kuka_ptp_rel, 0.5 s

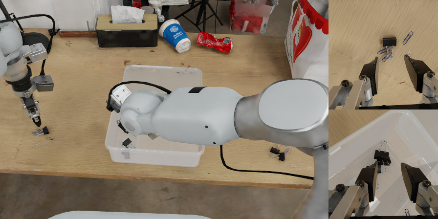R joints 44 87 -98 75 118 -28 23, 668 101 64, 58 19 -79, 68 -65 34, 34. L joints -46 -65 123 -40 -67 27 69, 647 375 65, 0 0 -100, -84 -54 0, 35. Camera 8 -15 865, 66 1 -75, 4 -100 1

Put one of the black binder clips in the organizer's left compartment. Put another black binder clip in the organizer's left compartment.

R: PTP_REL {A1 6.89, A2 -6.19, A3 2.32, A4 7.25, A5 -1.14, A6 -7.48, A7 -4.54}
R: GRIP(35.6)
L: PTP_REL {A1 -0.35, A2 -0.62, A3 1.99, A4 0.02, A5 -2.29, A6 -0.78, A7 -0.28}
